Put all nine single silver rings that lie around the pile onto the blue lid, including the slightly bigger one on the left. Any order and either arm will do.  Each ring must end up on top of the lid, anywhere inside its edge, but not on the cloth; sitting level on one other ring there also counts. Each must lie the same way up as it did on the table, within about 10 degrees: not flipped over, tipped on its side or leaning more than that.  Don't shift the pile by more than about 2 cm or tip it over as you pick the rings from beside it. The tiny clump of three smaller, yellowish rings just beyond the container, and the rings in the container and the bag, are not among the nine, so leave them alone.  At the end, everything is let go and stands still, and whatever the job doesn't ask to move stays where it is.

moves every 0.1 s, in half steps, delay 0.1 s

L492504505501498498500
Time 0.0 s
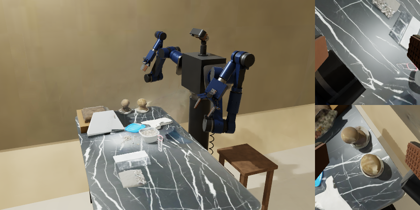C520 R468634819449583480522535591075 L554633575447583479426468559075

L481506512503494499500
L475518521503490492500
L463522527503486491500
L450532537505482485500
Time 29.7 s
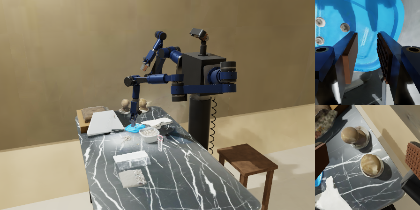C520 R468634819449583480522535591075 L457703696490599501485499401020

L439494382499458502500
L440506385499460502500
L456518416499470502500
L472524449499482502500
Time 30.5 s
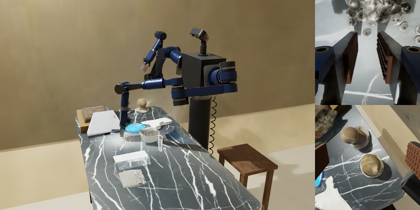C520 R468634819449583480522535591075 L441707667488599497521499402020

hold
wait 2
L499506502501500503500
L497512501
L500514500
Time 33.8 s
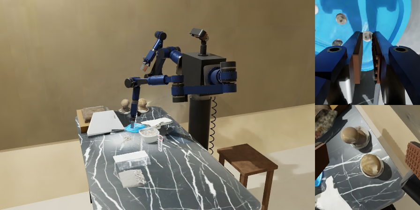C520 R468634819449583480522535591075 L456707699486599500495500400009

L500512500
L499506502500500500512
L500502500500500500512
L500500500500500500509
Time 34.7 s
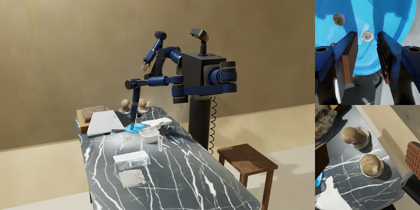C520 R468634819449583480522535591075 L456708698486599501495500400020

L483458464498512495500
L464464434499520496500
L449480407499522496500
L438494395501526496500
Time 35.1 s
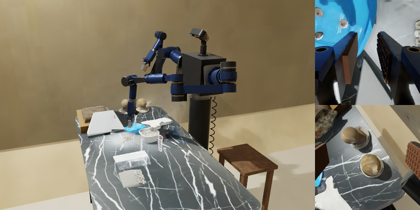C520 R468634819449583480522535591075 L451701689490599501483499402020

L452514416503520499500
L464530442502512501500
L484536475501506503500
L495536496
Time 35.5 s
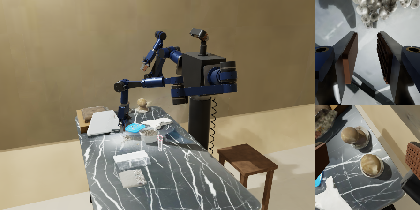C520 R468634819449583480522535591075 L442704673490599503469500405020

L500520500
L500506500
hold
hold
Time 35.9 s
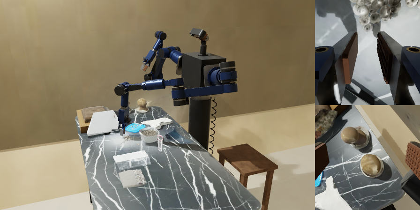C520 R468634819449583480522535591075 L442708673490599504469501405020

hold
L500506500
L497514501501500503500
L497516501
L500514500
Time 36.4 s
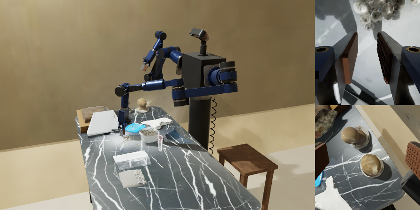C520 R468634819449583480522535591075 L441709673489599504469501405020

L504510499
L507508498499500502500
L510504497
L512500496
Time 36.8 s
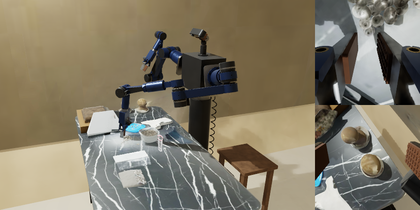C520 R468634819449583480522535591075 L442711673488599504469500405020

L506500496500500500489
L501500498500500500489
L500500500500500500493
hold
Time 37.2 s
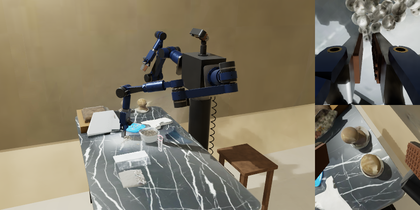C520 R468634819449583480522535591075 L443711673488599504469500405009

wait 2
L493496502
L486490503
L498468506499498496500
L509446505498498493500
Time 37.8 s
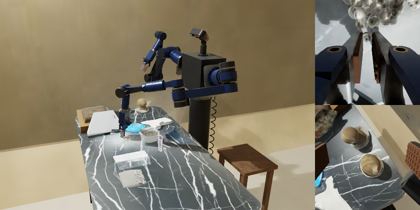C520 R468634819449583480522535591075 L442710672489599504470500405009

L529446536501474498500
L551456565503448503500
L545470588504436508500
L534484612503426510500
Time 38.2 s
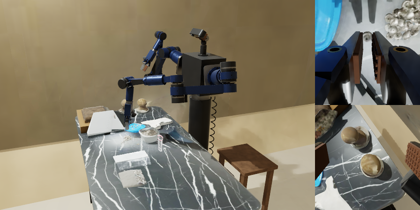C520 R468634819449583480522535591075 L450700682489599502500502400009

L515508599504444508500
L498526576504464508500
L495534537502482505500
L500538513501498503500
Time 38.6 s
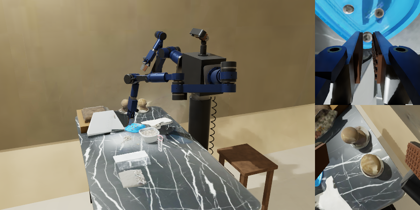C520 R468634819449583480522535591075 L451702700482598498537505407009

L498522499
L502506501
hold
hold
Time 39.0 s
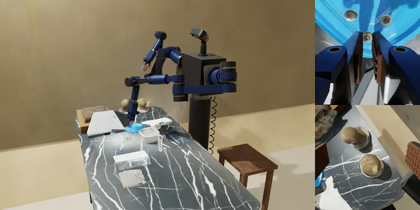C520 R468634819449583480522535591075 L451706701481598499537506407009

hold
L498508499501500503500
L496516499
L498514499
L498510499
L500506500501500503513
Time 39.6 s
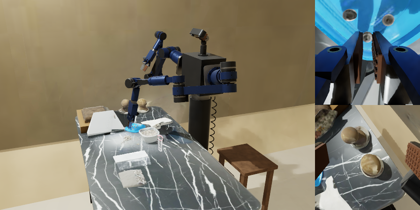C520 R468634819449583480522535591075 L450708701480598499537507407009

L500502500501500503513
L499500497500500500509
hold
hold
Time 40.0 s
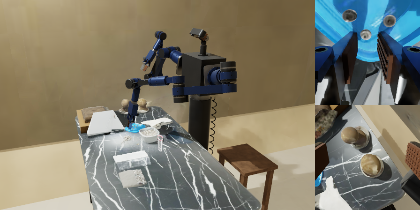C520 R468634819449583480522535591075 L450709701479598500537508407021

hold
hold
L504488499499500497500
L507474498
L513472471498500495500
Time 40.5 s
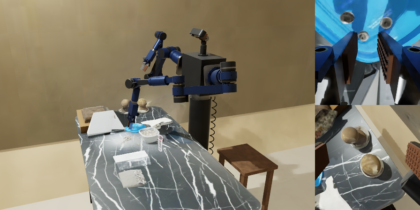C520 R468634819449583480522535591075 L451708701480598499537507407021

L520476444496500492500
L516480408499500491500
L511482376499500491500
L488488364499498491500
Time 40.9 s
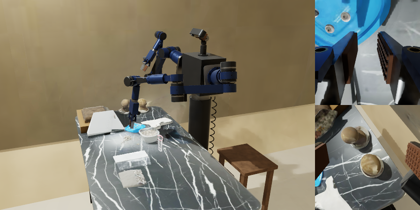C520 R468634819449583480522535591075 L455702686486599498537503407021

L469496363499498491500
L453506379499498491500
L441514392499498491500
L454520426
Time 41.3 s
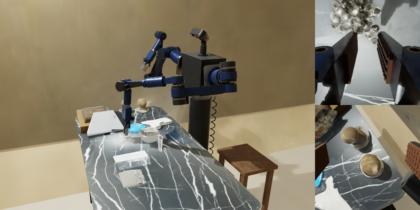C520 R468634819449583480522535591075 L447702658493600497537499407021

L468522459
L485522482
L499522497
L500512500
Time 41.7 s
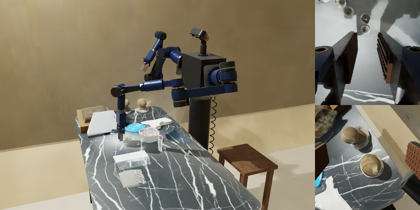C520 R468634819449583480522535591075 L442706650494600496538499407021

hold
hold
hold
hold
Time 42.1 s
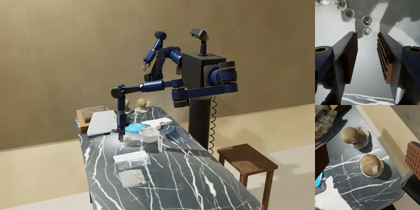C520 R468634819449583480522535591075 L442707650495600496538499407021

L500510500501500503500
L498520499
L500518500
L500514500
L500510500499500502488
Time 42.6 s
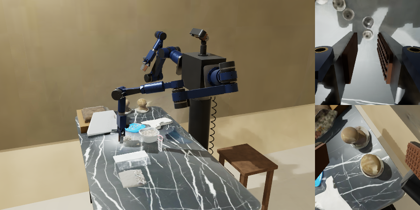C520 R468634819449583480522535591075 L441711650494600497538500407021

L500504500499500502488
L500500500500500500493
hold
hold
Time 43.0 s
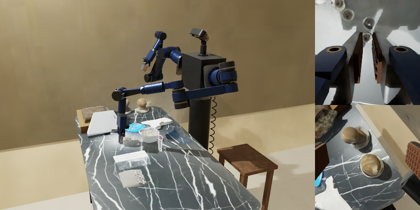C520 R468634819449583480522535591075 L441712650493600497538500407010

hold
hold
L502488501
L505474504501500498500
L513470524499496497500
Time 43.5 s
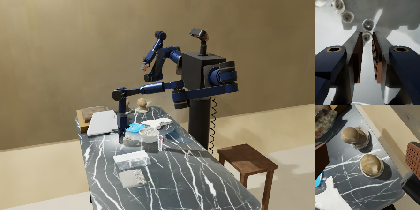C520 R468634819449583480522535591075 L442711650493600497538500407010

L519472541499492497500
L535478574501486498500
L547480600500480500500
L554484615497482501500
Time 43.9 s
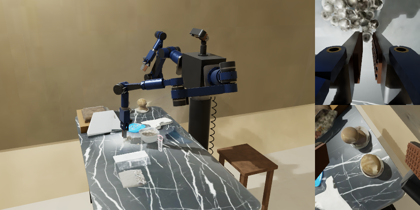C520 R468634819449583480522535591075 L448705662495600496547499412010

L558490623499482502500
L561498626499482502500
L561502626499484502500
L553504611500490500500
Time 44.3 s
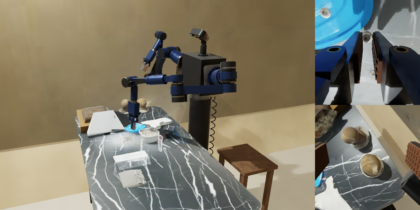C520 R468634819449583480522535591075 L461703688495600494560499420010

L546506595500494500500
L530512564
L518518538
L508512518
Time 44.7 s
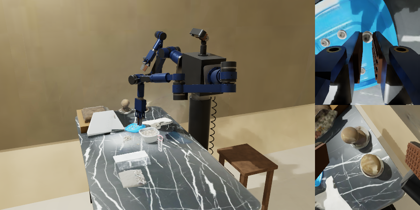C520 R468634819449583480522535591075 L469705706495600494564499423010

L503504503
hold
hold
hold
